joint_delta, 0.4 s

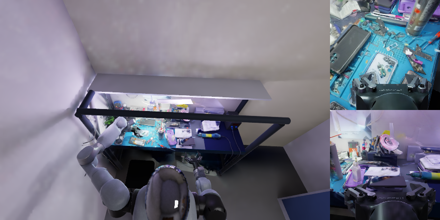R joints -106 73 31 127 12 -14 -1, 416 -219 109, 95 14 -29, 15 -99 0, 102. L joints 2 -37 48 -68 -31 27 56, 600 254 51, 21 -45 -87, -91 -41 -1, 83. Camera -64 15 1239, 64 1 -77, 4 -100 2

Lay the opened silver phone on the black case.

L465497546559576324633499
